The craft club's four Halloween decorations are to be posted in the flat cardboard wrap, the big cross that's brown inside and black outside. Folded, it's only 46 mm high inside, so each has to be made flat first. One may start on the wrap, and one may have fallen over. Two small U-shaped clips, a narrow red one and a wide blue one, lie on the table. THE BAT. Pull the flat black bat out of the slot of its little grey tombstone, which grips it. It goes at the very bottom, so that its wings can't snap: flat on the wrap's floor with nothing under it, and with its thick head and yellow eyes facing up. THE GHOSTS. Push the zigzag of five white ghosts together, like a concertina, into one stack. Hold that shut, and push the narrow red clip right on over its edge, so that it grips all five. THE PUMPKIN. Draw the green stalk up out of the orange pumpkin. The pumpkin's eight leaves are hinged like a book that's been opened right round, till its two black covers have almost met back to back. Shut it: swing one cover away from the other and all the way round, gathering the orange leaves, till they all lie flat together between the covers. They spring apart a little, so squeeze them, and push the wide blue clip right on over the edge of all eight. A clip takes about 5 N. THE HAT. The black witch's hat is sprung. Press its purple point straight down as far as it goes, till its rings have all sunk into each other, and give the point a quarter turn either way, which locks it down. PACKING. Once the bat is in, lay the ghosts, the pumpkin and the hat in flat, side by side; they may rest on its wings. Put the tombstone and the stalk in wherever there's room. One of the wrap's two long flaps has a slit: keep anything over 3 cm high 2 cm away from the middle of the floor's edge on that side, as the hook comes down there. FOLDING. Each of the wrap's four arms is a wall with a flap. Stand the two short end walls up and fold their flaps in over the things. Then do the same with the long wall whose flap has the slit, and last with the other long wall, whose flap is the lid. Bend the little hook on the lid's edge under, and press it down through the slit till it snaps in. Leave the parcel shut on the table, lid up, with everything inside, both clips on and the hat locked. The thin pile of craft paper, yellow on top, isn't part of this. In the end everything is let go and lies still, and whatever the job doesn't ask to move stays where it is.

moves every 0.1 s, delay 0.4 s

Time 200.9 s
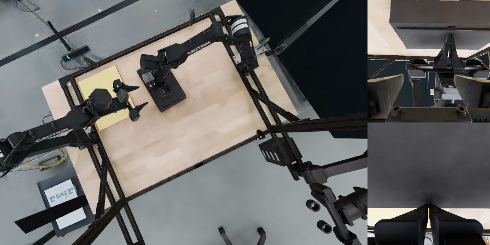C585 R457702313451582472552501414000 L453679298575548546447501585079

R500507500
R501508500
R501507501
R502506501
R502506501
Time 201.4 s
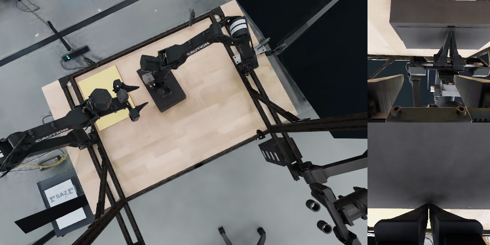C585 R456704313450582471552502414000 L453679298575548546447501585079

R502507500
R502506500
R502506500
R502506501
R502506501
R502507500
R502506500
R502506501
R511487505500501498514
R521470508501500498509
R527459509501500499530
R528455507500500501523
R529457507500500500539
R530458508500500499526
